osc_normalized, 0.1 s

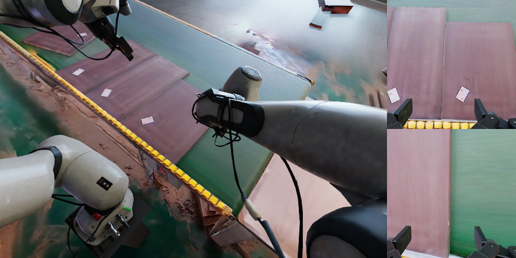R 436 179 163, -1 24 -97, 0 -97 -24, 89. L 365 557 383, 40 0 -92, 0 -100 1, 89. Camera -3 1 788, 52 28 -81, 59 -80 10

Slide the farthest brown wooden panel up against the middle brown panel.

[0.001, -0.002, 0.000, 0.000, 0.000, 0.000, -1.00, 0.000, 0.000, 0.000, 0.000, 0.000, 0.000, -1.00]
